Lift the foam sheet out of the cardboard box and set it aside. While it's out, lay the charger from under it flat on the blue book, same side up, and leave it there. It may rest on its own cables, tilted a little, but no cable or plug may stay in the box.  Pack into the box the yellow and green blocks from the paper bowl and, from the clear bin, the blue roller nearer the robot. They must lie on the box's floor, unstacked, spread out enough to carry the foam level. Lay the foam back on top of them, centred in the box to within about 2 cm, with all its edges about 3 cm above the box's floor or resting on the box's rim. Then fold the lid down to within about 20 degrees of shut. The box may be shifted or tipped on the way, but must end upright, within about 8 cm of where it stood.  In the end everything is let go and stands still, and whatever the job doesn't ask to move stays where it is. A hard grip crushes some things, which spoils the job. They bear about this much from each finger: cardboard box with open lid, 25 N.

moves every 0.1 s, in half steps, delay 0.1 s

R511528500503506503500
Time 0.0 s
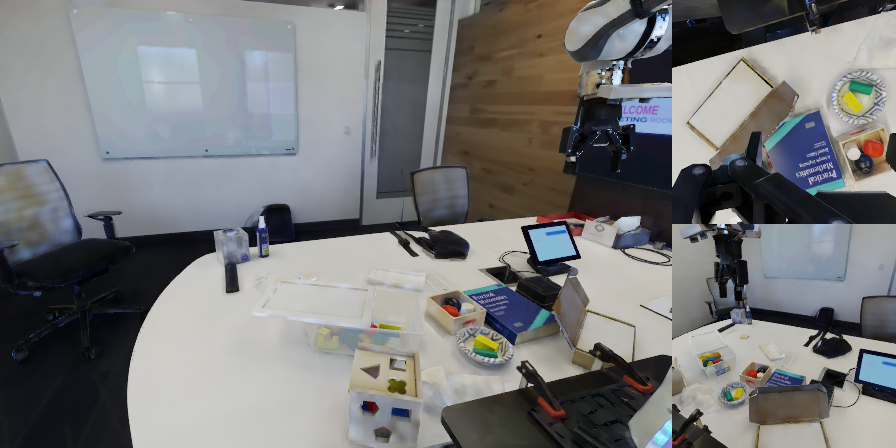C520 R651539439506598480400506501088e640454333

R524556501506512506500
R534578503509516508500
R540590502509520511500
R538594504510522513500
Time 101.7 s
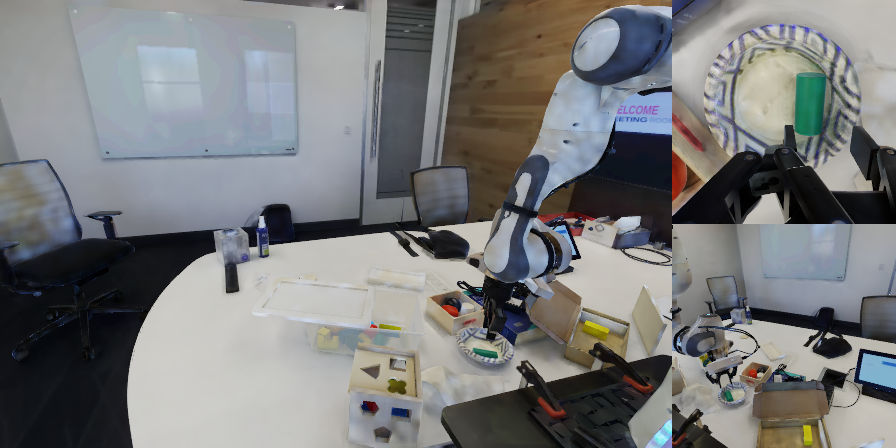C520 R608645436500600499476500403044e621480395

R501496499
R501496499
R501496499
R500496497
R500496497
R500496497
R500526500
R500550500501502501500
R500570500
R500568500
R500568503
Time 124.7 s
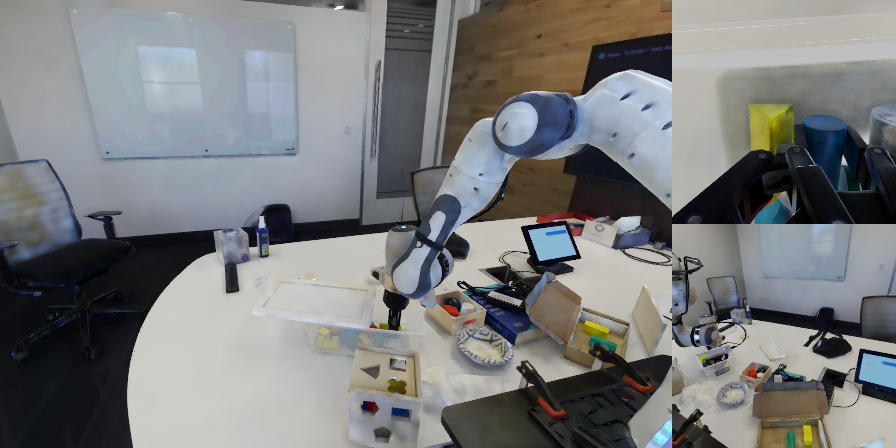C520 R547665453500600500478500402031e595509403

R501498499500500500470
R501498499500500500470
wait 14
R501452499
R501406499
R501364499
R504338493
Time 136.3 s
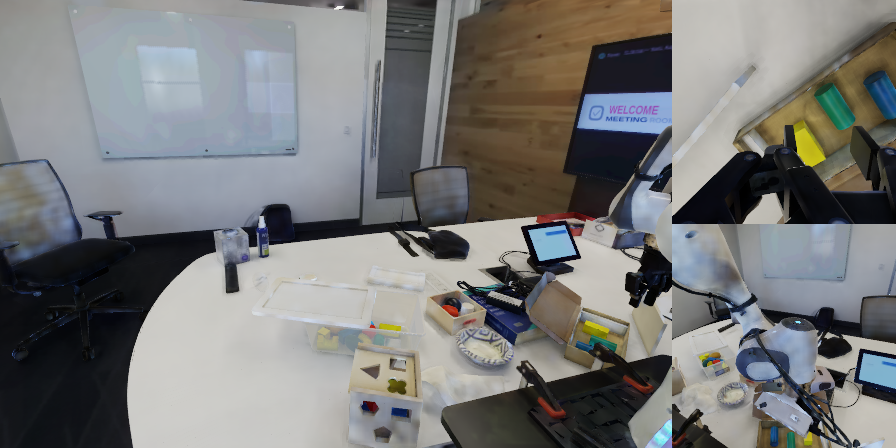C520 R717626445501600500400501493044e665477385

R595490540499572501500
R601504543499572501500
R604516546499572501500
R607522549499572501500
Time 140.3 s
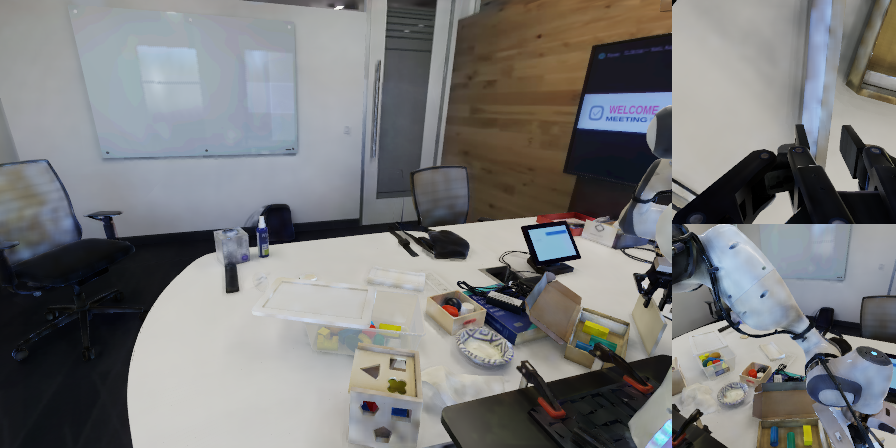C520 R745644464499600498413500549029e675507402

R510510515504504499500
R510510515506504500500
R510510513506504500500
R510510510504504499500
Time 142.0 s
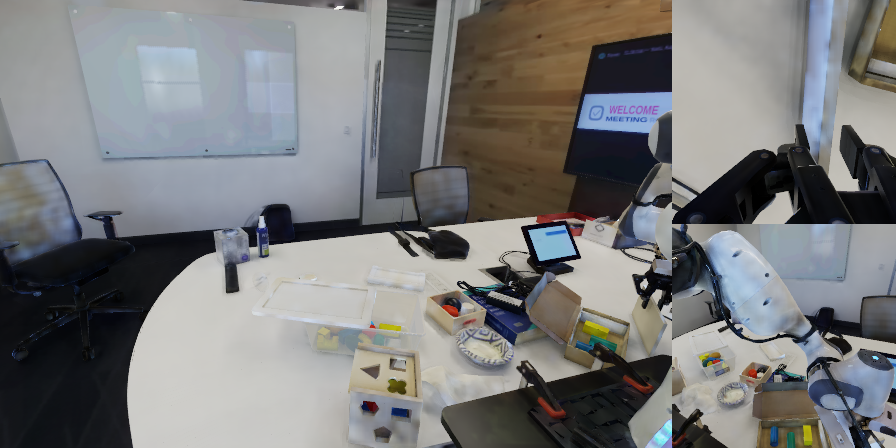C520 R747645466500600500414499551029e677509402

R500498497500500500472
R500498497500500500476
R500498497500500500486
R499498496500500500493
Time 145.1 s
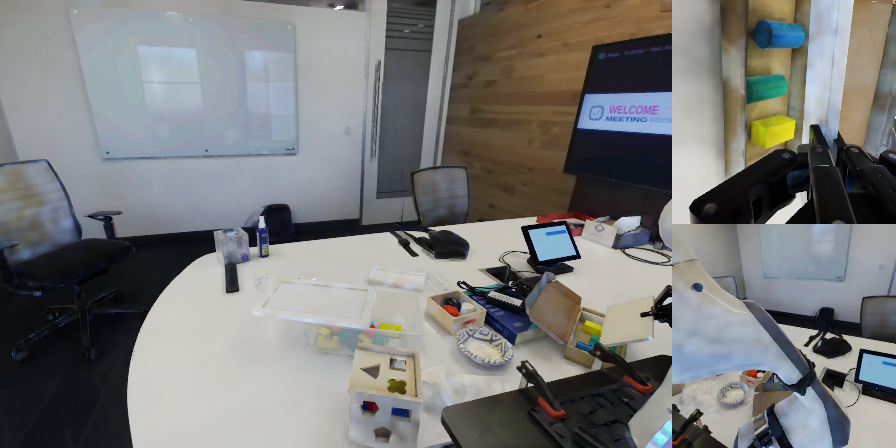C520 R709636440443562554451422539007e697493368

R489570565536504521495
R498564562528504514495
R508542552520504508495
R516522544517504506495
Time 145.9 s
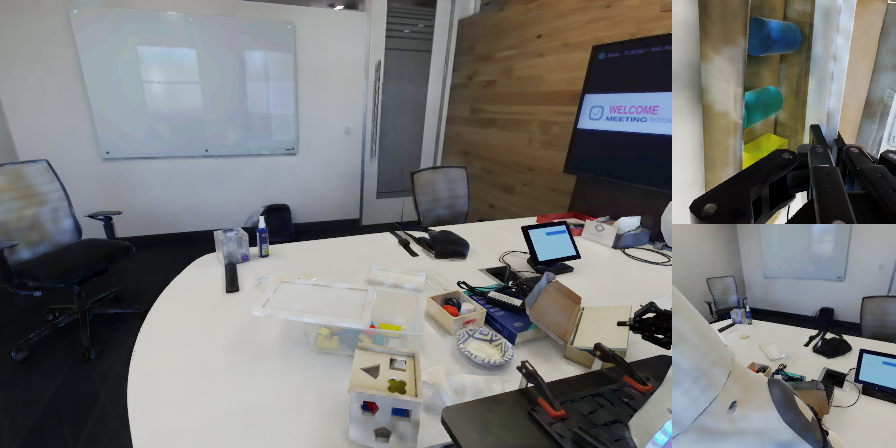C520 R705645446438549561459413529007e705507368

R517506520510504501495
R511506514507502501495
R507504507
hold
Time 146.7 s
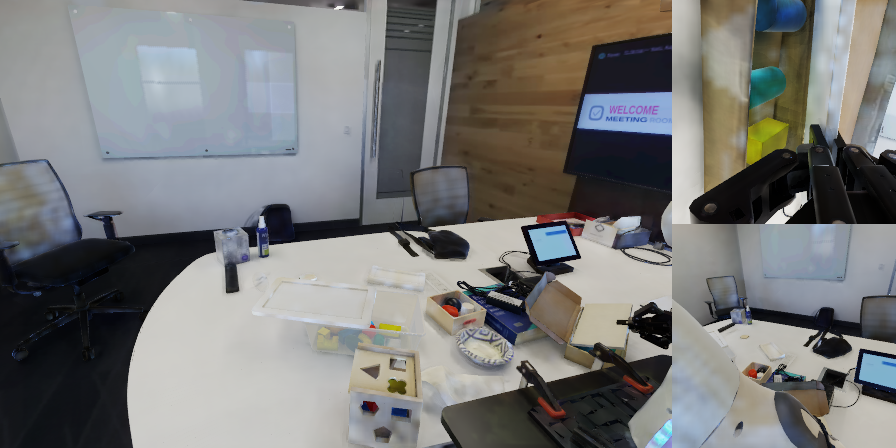C520 R708647449439546564460412525007e706511368

R499496496
R499496496
R499496496
R499496496
R499496496
R491496492
R486496486
R477498480500500497495
R474498478
R480498480
R487500487
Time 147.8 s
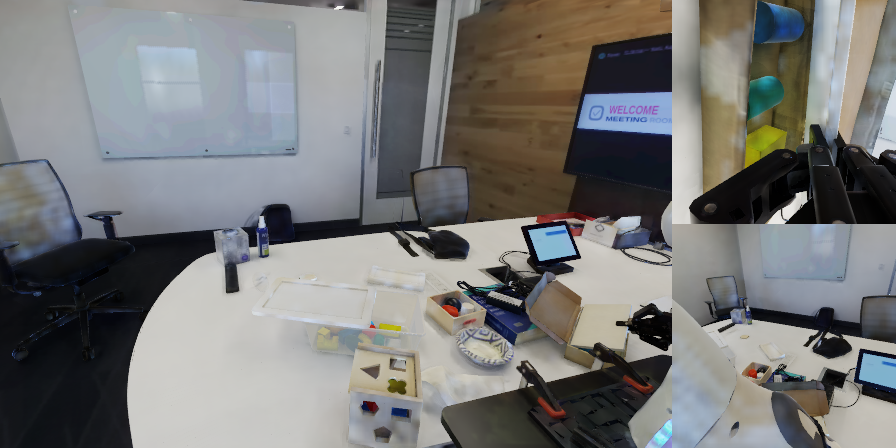C520 R705647447438546564460412524007e706510368

R494504494497502500495
R497510500490500504495
R500514503486500509495
R500514503486500509495
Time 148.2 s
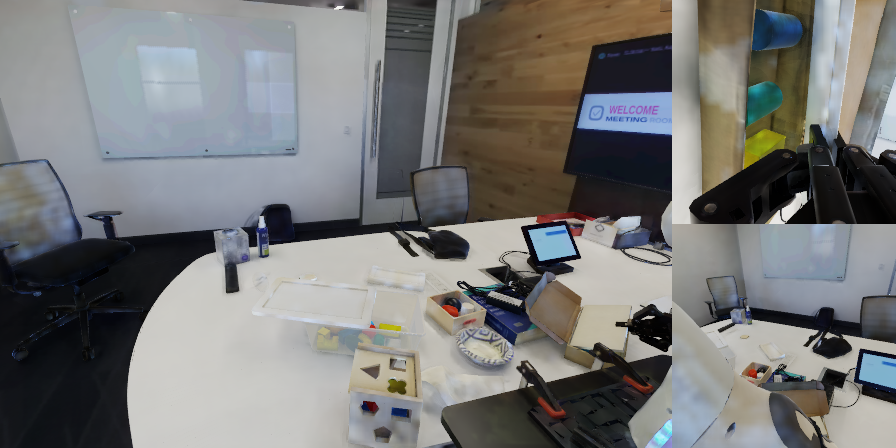C520 R705647446438545564461411526007e706510367

R497516509487498507495
R494518511489496506495
R494518509492496506495
R496518507493496504494
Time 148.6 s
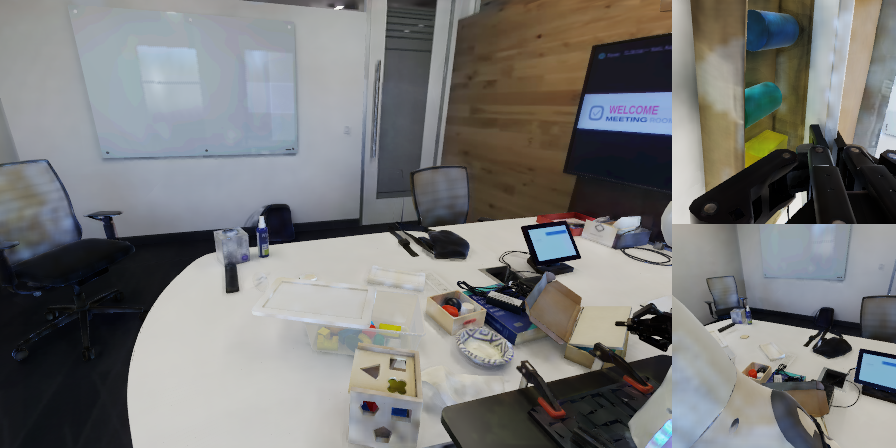C520 R705646447438546564464411529007e706510368

R497520503494496503494
R499520501494496503494
R499520501494496503494
R497520503494496503494
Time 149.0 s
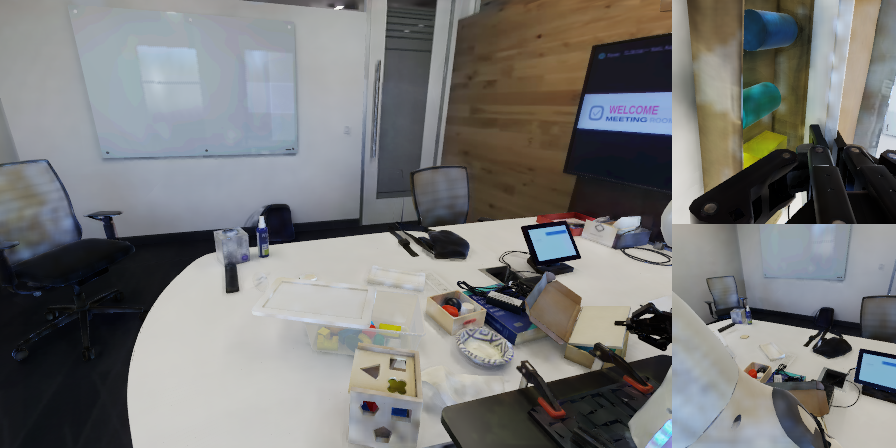C520 R705647447438546563464411529007e706510369

R499518504
R499512504
R499508501
hold
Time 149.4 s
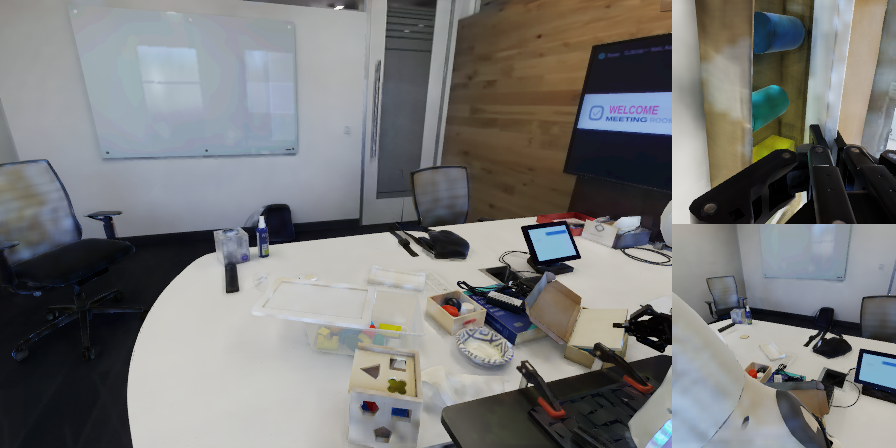C520 R704649448436547561465412530007e706512370

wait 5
R500496500
R500496500
hold
hold
R501496499499500501514
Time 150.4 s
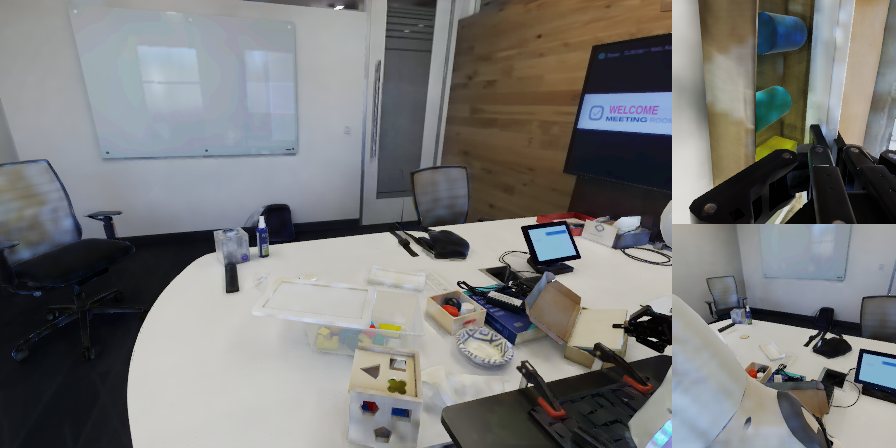C520 R704649448436547561465412530007e706512370

R500496497496500504511
R507500493496500504523
R513504490496500501513
R517508489497500500512
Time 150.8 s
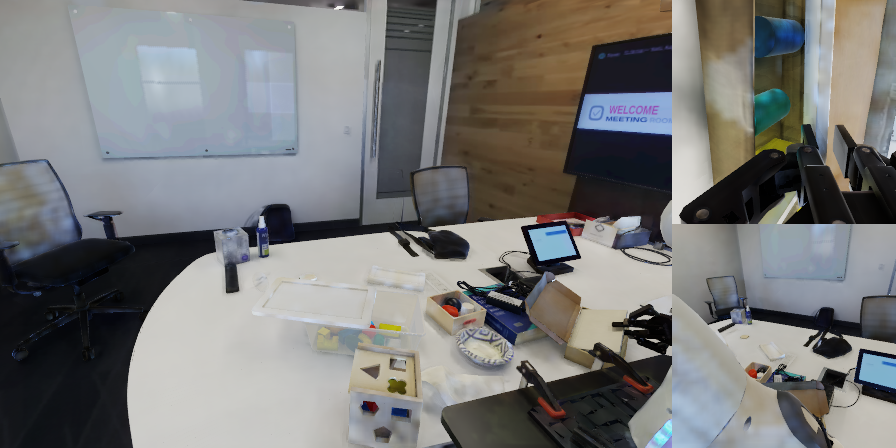C520 R704649447435546560466411532024e706513370

R518512487
R518508487500500500508
R520506486501500501508
R525502480501502501508
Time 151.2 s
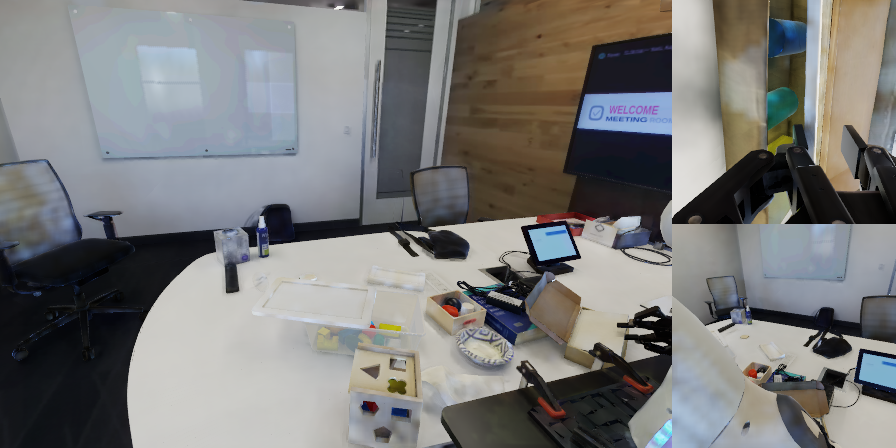C520 R707650445435547560466412532039e706513369

R531500477
R532482476499502499500
R531464477496502493500
R525438483491502489500
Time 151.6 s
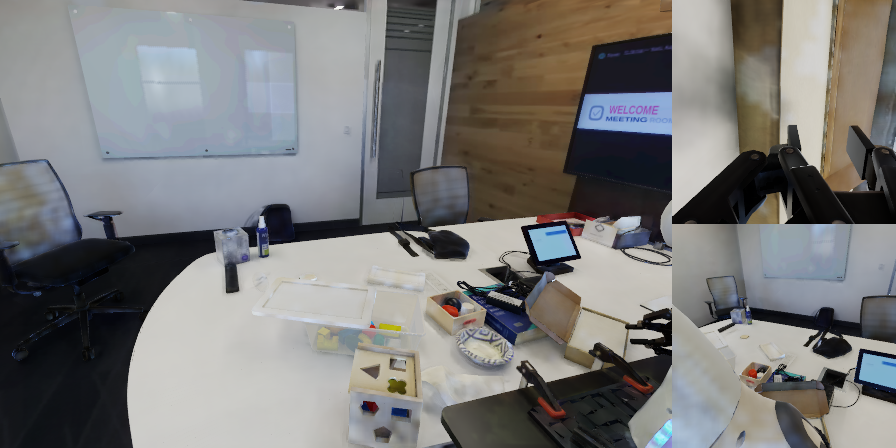C520 R711649441436548560465412533039e706511368

R518414484487500485500
R504428484487500487500
R496454484490500490500
R490482485491500492500
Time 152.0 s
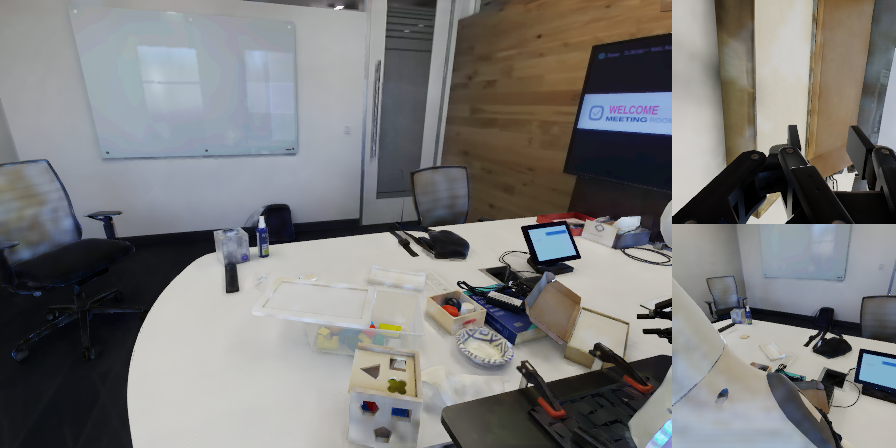C520 R715638441438552558462415535039e704503367

R489504483493502493500
R491512486494502494500
R494510489494502494500
R497504494
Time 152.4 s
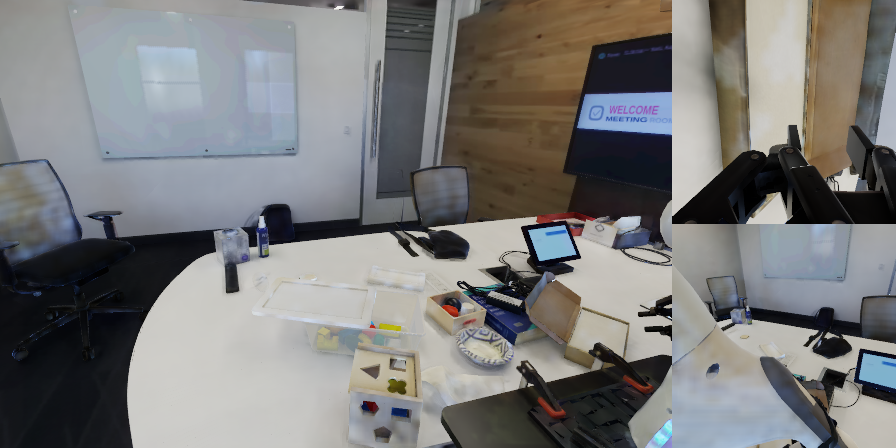C520 R713639440438554557461416538039e702500367

hold
R501496501
R501496501
hold
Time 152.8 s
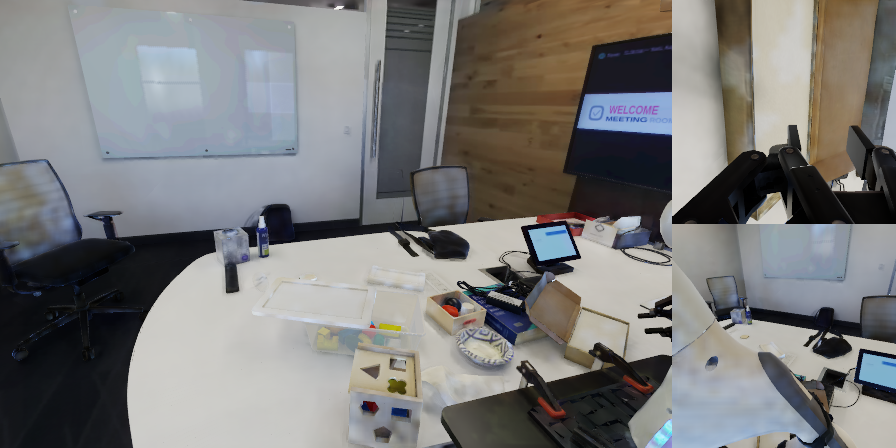C520 R713639439439556556459417539039e702499367

hold
hold
hold
hold
hold
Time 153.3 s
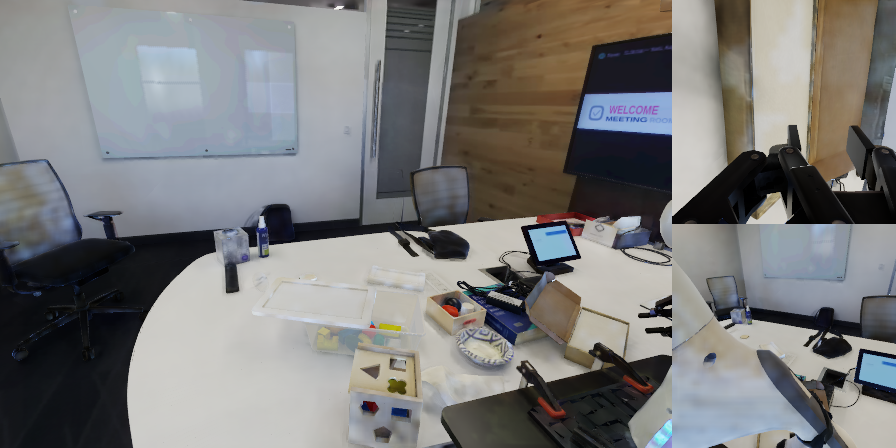C520 R713638439439556556459417539039e701499367

hold
hold
R479492536487500485462
R458482568471500469462
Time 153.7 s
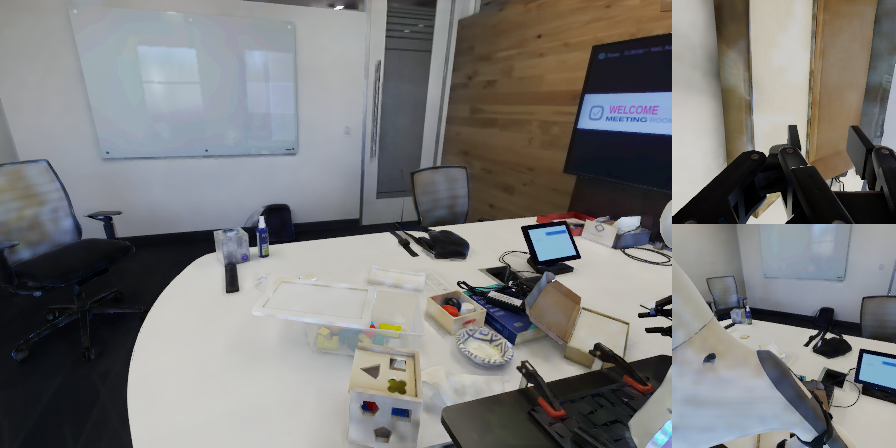C520 R714639440441557557459418540035e699497370

R434468598459498457466
R416450614450498451477
R409444613447500448487
R410446600449502447500
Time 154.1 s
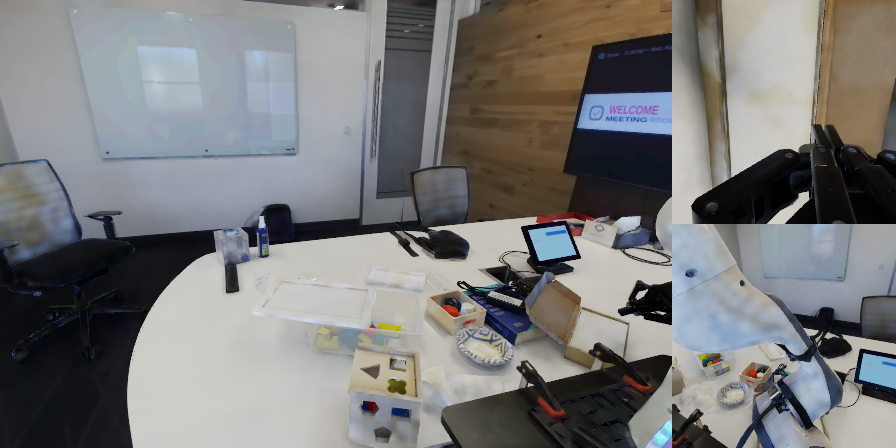C520 R706637454454577544443436552002e687490379

R414456581449502447500
R423468573449504447500
R426476570450506448500
R426480573450506445500
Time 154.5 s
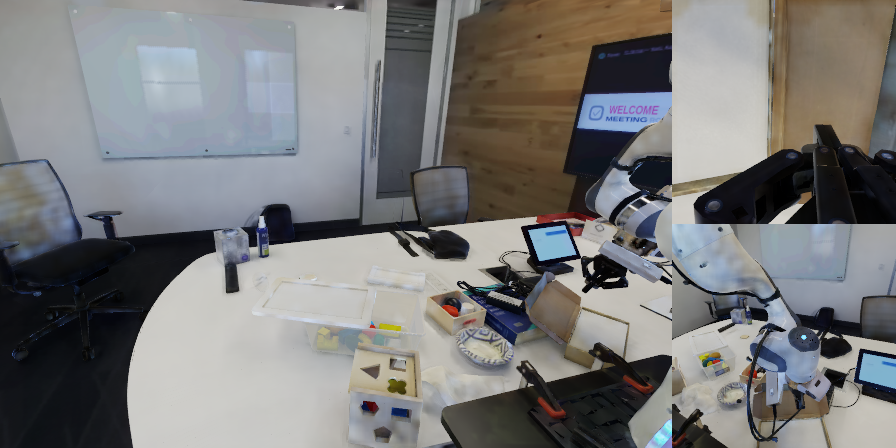C520 R690631469477595520429470564000e662482392

R426482581451506444500
R426486587450506445500
R436498588449506444500
R448510590449506441500
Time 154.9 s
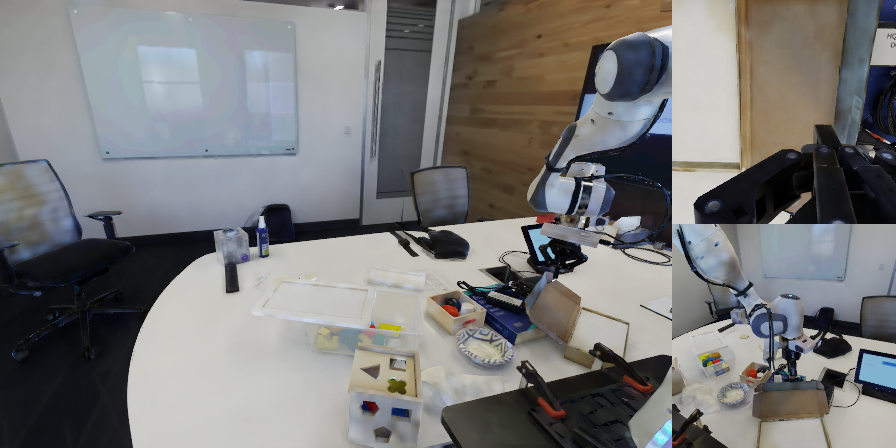C520 R674625480502600496426504567000e637484400

R474550578451504441500
R492584565454504444500
R520624542463504452500
R538648524469504458500
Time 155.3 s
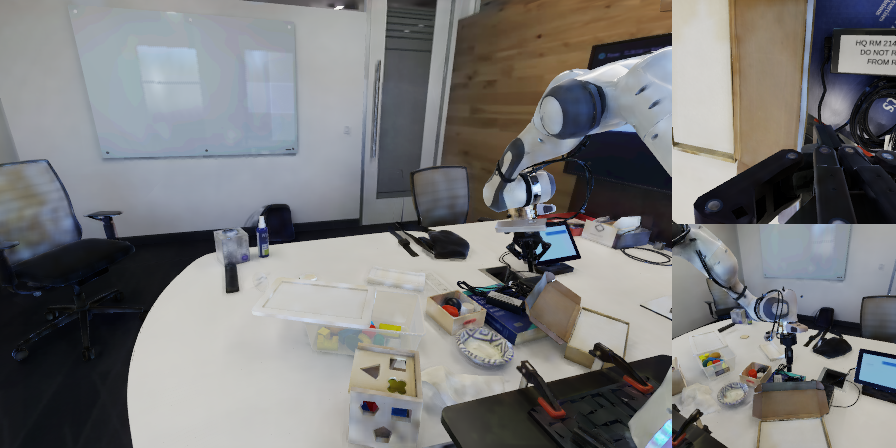C520 R663628489525594475430535563000e622499408

R548644514478504468500
R545628508486502478500
R538584510491502486500
R533544510496504490500
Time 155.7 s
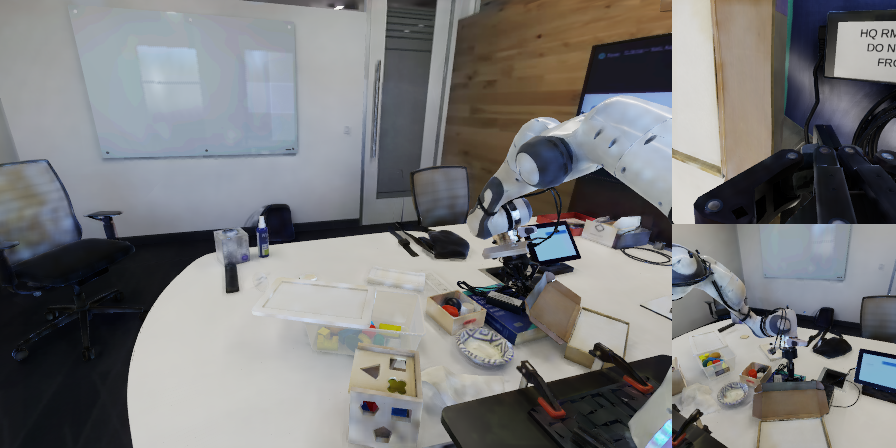C520 R665647489536587466435549558000e619519415

R526514511496504493500
R520502508497506494500
R518502504496506493500
R518506498496506493500
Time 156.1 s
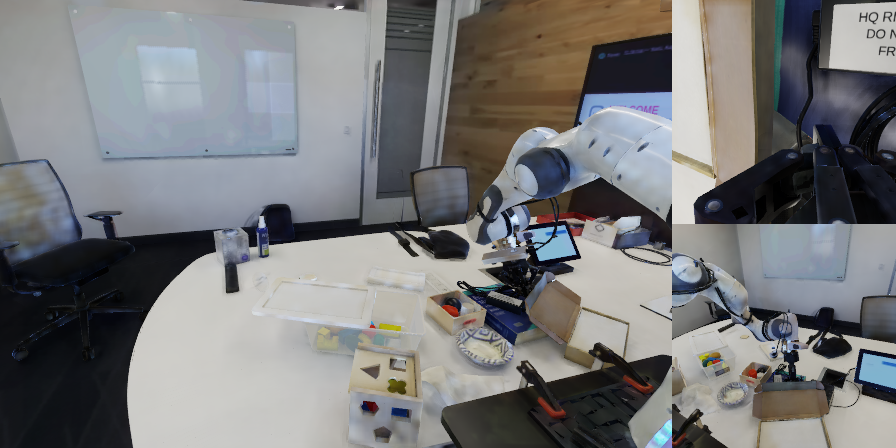C520 R666650491537586466436550558000e620524416

R517508500497504494500
R511510503
R503508503
R499504501
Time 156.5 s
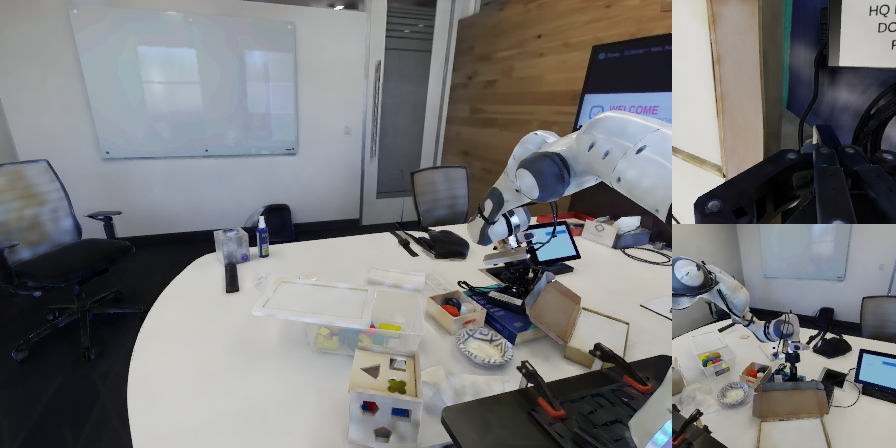C520 R669651490539585464439553558000e621526417

R496500501
R493498501
R494498500
hold
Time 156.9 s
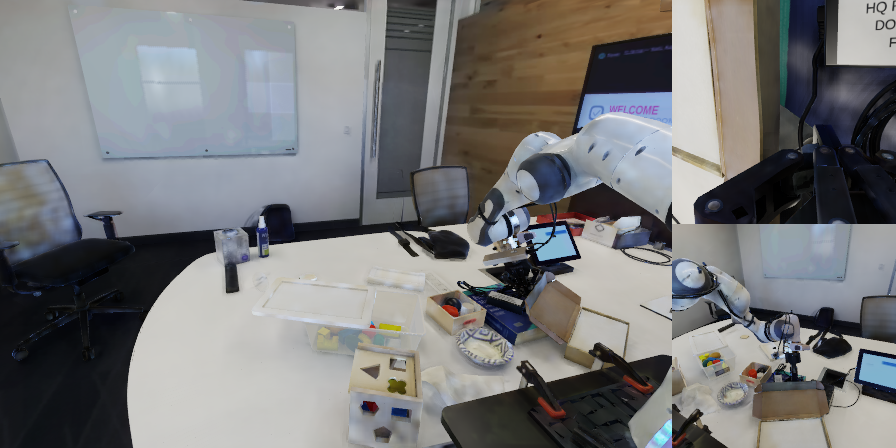C520 R669651491539585464439553559000e622527417

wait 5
R510500487
R521500476
R532482467503500506500
R538460464510498510500
R541438461517498520500
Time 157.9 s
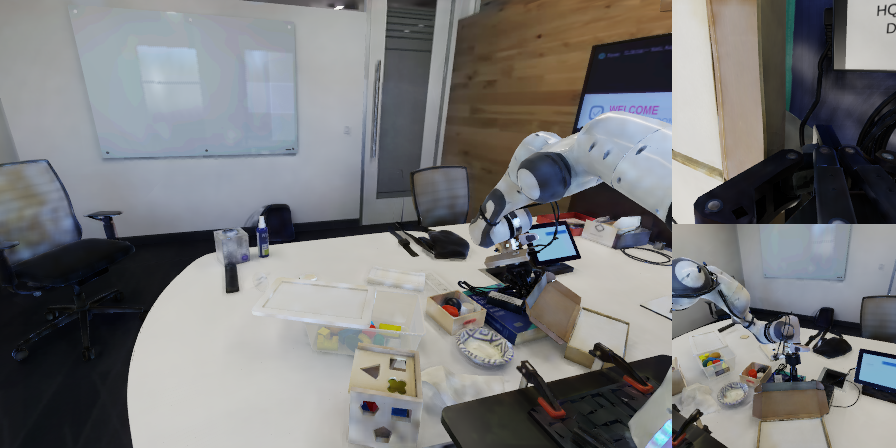C520 R671652489538585465439552560000e623523416

R539422457523498528500
R535420450531498539500
R526424445539498549500
R526428436541498552500
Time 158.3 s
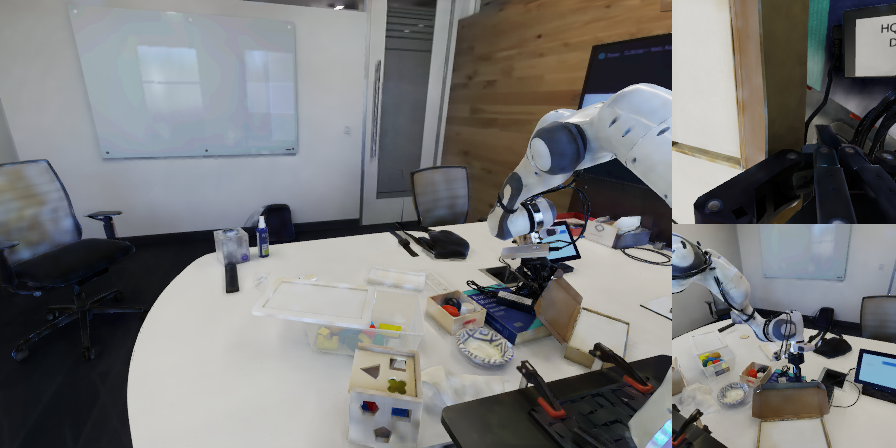C520 R678643487526594478433534565000e629508413

R528432429541498552500
R533438423534498542500
R539444420530498532500
R543458419520496520500
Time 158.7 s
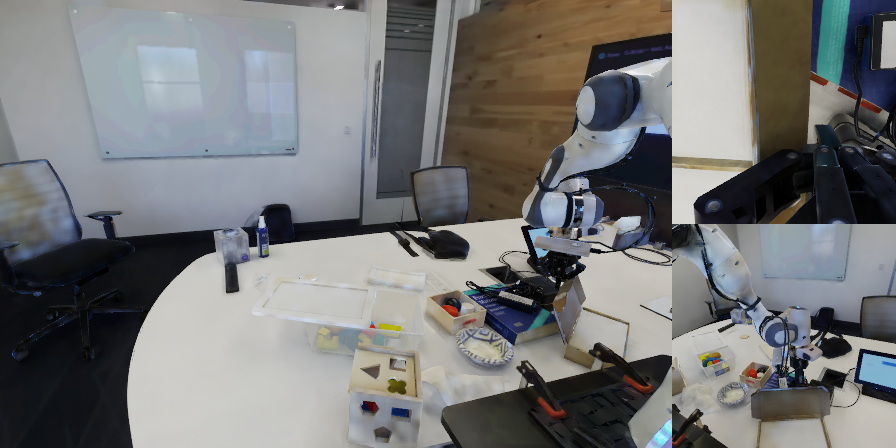C520 R685635480504600495428507570000e642492405

R545470420513496510500
R546486422507498504500
R549498425
R550512426
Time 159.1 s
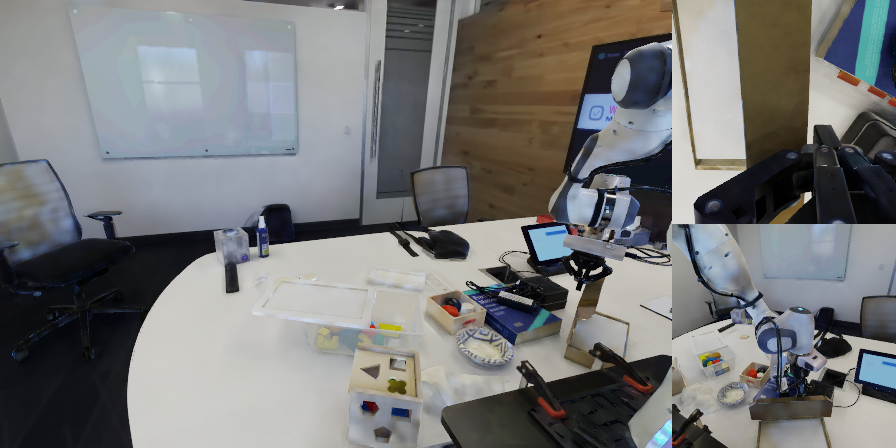C520 R692632471500600498428501569000e650486400

R554522427
R556536432
R555546436
R550560443
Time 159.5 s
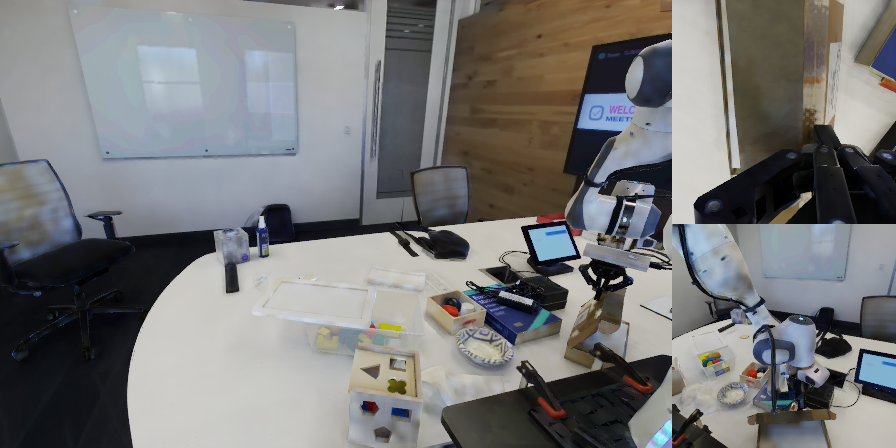C520 R701636461499600499428500569000e656486398

R548574449
R539578460
R532576467
R527568479
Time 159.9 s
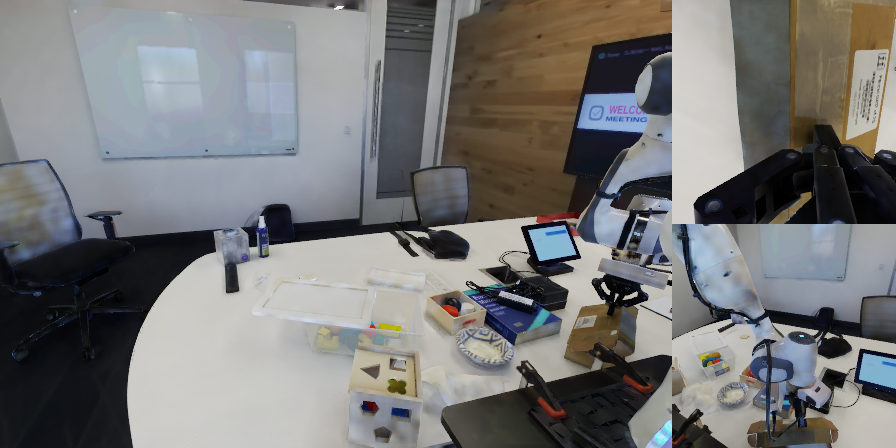C520 R706645454499600499428500569000e661490399

R524562487
R521544496
R520530500
R518518501
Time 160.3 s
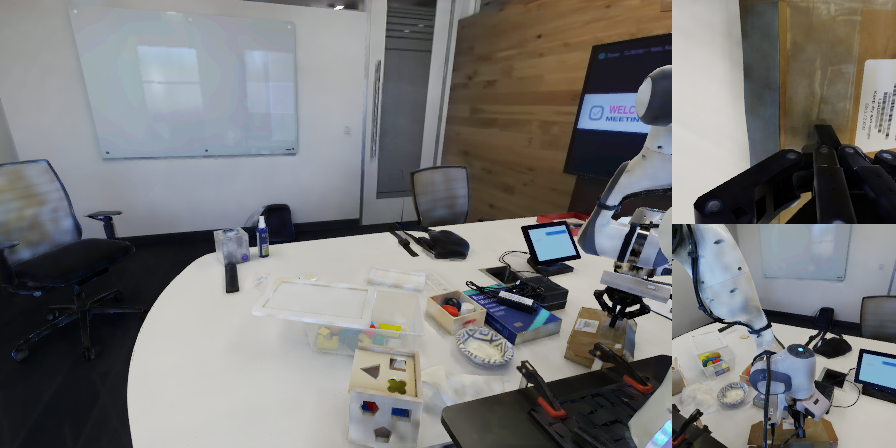C520 R707651452499600499428500569000e664494401

R516512501
R516512498
R514512497
R514512497
